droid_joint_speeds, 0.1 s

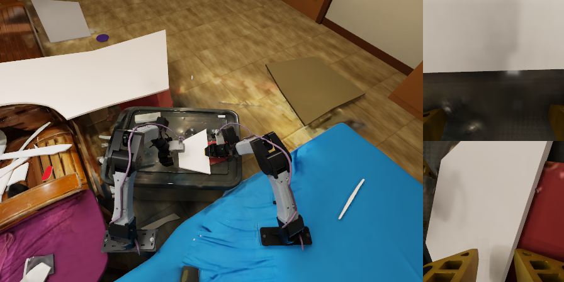R joints 26 134 75 6 -32 23, 422 -9 479, 23 70 -68, 33 -71 -62, 30. L joints -11 132 88 -42 14 71, 413 187 466, 1 -25 -97, -99 -12 2, 85. Camera -163 15 1471, 55 -4 -83, -3 -100 2

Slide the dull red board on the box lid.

[0.00, -0.01, -0.01, 0.01, 0.00, 0.00, 0.68, 0.01, 0.00, 0.01, -0.01, 0.00, 0.01, 0.10]
